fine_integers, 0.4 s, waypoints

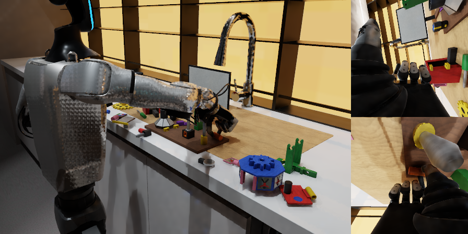R 421 -86 19, -3 24 -97, -99 12 6, 14, tips -4 -81 140, -3 -111 141, 3 -82 91, 19 -84 92, 32 -91 85. L 322 199 155, 56 -79 25, 79 60 14, 82, tips -13 51 139, -15 155 138, 6 89 85, 19 95 84, 32 100 78. Camera -221 -670 378, 60 73 -33, 77 -64 0
42059,-8643,1921,-19764,22409,3097,1445,-399,-8080,14007,-320,-11100,14090,337,-8219,9108,1871,-8408,9190,3195,-9104,8452,32200,19911,15464,7037,11500,-6941,8200,-1326,5089,13889,-1479,15515,13803,585,8872,8521,1890,9523,8441,3227,9998,7833

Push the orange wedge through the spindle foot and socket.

42086,-8662,1924,-19748,22396,3033,0,-399,-8080,14007,-320,-11100,14089,337,-8219,9108,1871,-8408,9190,3195,-9104,8452,31353,18068,16604,7972,11162,-5909,3901,-510,7463,13973,-435,13122,14145,586,8871,8523,1889,9524,8439,3227,9998,7833
